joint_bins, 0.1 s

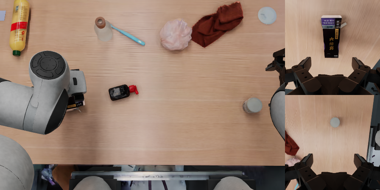R joints -1 -42 0 -152 0 111 44, 333 -258 320, 2 0 -100, -100 0 -2, 85. L joints 19 -15 -8 -163 28 144 20, 334 361 125, -7 30 -95, -98 -21 0, 85. Camera 202 60 911, 18 1 -98, 0 -100 -1

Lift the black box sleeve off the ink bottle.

done
